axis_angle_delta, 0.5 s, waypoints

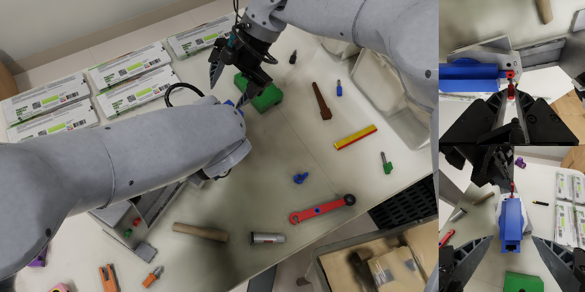R 509 -197 165, -11 51 -85, 97 23 2, 72. L 469 -48 135, 48 13 -87, -25 97 0, 12. Camera 117 23 809, 41 -21 -89, -47 -89 0

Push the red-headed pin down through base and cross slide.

right position: 0.0 0.0 0.0; rotation: -0.70 -0.11 0.70 0.7; gripper: 7.2
left position: -0.1 -0.1 -0.9; rotation: 0.06 0.06 -1.00 0.4; gripper: 0.0
